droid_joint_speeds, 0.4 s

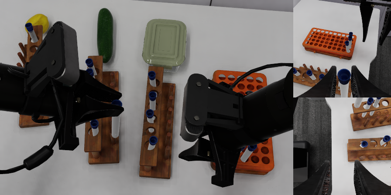R joints 24 81 -65 30 66 -67, 206 -71 253, 0 53 -85, 100 -3 -2, 24. L joints -24 73 -56 -59 50 81, 241 46 298, 21 -81 -55, -97 -25 0, 15. Camera 11 -25 739, 49 5 -87, 9 -100 0

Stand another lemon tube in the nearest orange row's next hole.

[0.13, 0.08, -0.10, 0.00, -0.02, 0.06, 0.75, -0.07, 0.09, -0.02, -0.16, 0.14, 0.26, 1.00]
